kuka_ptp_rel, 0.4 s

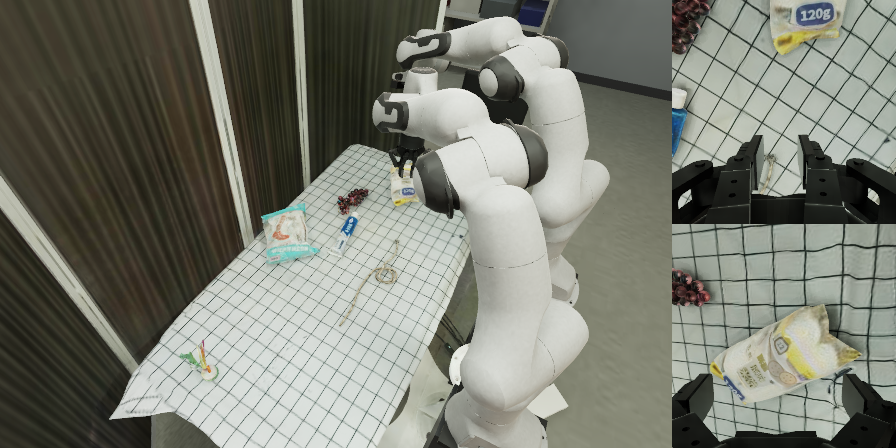R joints -20 31 -18 -89 26 103 -88, 556 -555 199, -3 36 -93, -7 -93 -35, 85. L joints -27 31 -29 -90 16 117 -46, 435 -281 218, 0 0 -100, -85 -52 0, 25. Camera 112 704 989, 36 -61 -70, -86 -51 0

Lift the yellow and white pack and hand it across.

R: PTP_REL {A1 -5.88, A2 8.68, A3 3.36, A4 10.29, A5 3.73, A6 -9.34, A7 -6.83}
L: PTP_REL {A1 -5.94, A2 8.86, A3 2.51, A4 11.07, A5 2.11, A6 -2.17, A7 -4.80}
L: GRIP(14.7)
